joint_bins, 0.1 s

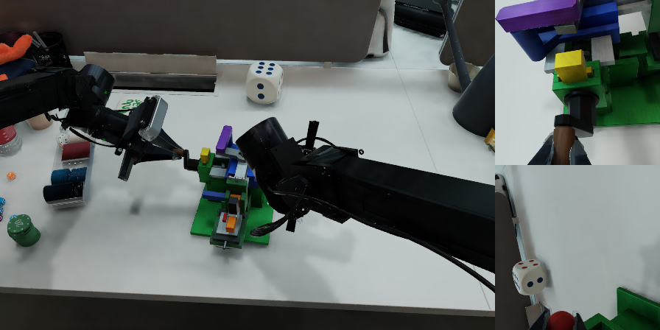R joints 42 100 72 -25 44 133, 402 -106 142, 76 -23 -61, -59 15 -79, 19. L joints -3 126 103 -53 57 94, 460 134 109, 6 -85 -52, -96 9 -26, 14. Camera -32 -36 616, 68 5 -73, 7 -100 0

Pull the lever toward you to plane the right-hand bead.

131 131 133 116 133 142 0 128 128 128 128 128 128 0
